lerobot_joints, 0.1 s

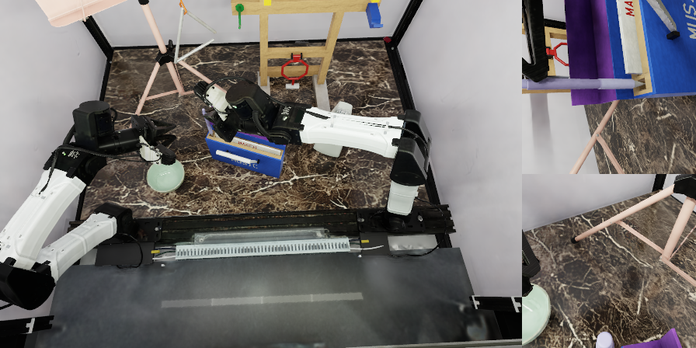R joints 70 109 94 -13 9 1, 243 120 252, 47 75 -46, 86 -52 3, 8. L joints -18 45 40 -29 34 98, 214 224 220, 46 -76 -46, -43 26 -86, 30. Camera -189 -3 878, 38 -1 -92, -4 -100 -1
{"right_j1.pos": 70.1, "right_j2.pos": 108.5, "right_j3.pos": 94.4, "right_j4.pos": -13.0, "right_j5.pos": 8.8, "right_j6.pos": 1.4, "right_grip.pos": 9, "left_j1.pos": -18.4, "left_j2.pos": 44.8, "left_j3.pos": 39.7, "left_j4.pos": -28.8, "left_j5.pos": 34.3, "left_j6.pos": 97.5, "left_grip.pos": 32}

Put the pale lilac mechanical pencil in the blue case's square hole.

{"right_j1.pos": 70.0, "right_j2.pos": 109.0, "right_j3.pos": 92.4, "right_j4.pos": -10.6, "right_j5.pos": 8.3, "right_j6.pos": 1.4, "right_grip.pos": 0, "left_j1.pos": -18.4, "left_j2.pos": 44.8, "left_j3.pos": 39.7, "left_j4.pos": -28.8, "left_j5.pos": 34.3, "left_j6.pos": 97.5, "left_grip.pos": 31}
